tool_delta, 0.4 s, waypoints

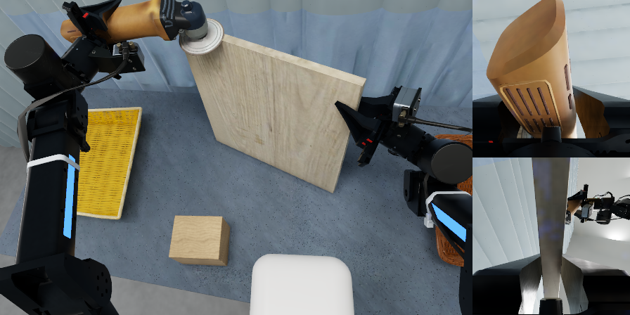R 102 518 349, -80 -33 50, -51 -6 -86, 17. L -281 397 503, 47 0 88, 9 -100 -4, 48. Camera 881, -15 88 44, 99 17 0

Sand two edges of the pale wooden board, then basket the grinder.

R503512508495501498483 L323518519496458501458
